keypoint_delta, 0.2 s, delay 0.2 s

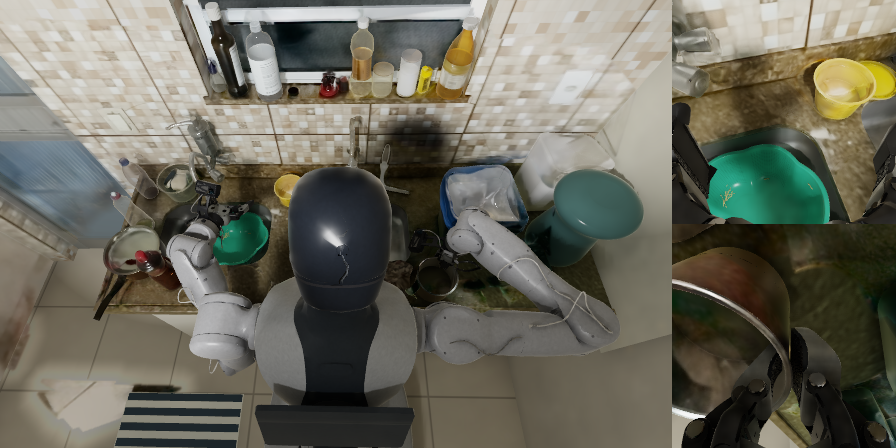R 310 1045 448, -8 100 5, 43 -1 90, 5. L -349 933 637, 29 27 92, 95 -3 -30, 121. Camera 1135, -2 87 49, 100 2 0

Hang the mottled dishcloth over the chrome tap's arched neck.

R501503500484499466513500529
